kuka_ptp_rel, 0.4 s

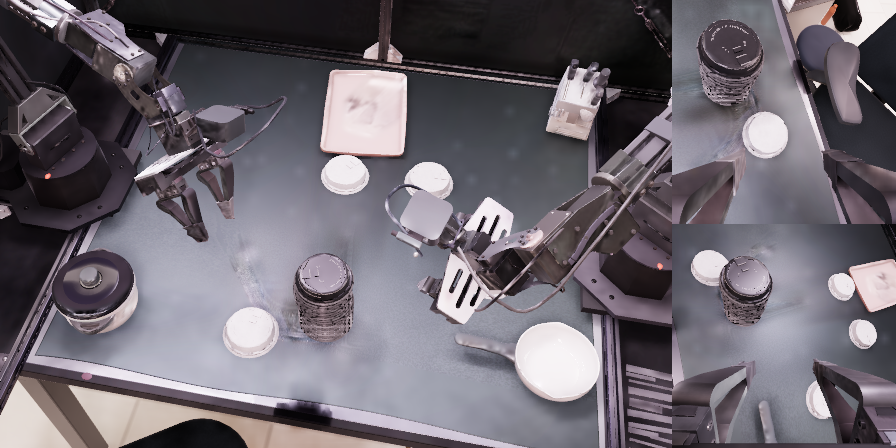R joints 51 1 17 -41 78 73, -177 -147 200, 40 49 -77, 91 -28 30, 54. L joints -19 -22 39 -22 36 3, -162 147 201, -42 -48 -77, -90 28 33, 54. Camera -718 -121 982, 59 11 -80, 18 -98 0

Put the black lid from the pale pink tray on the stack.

END
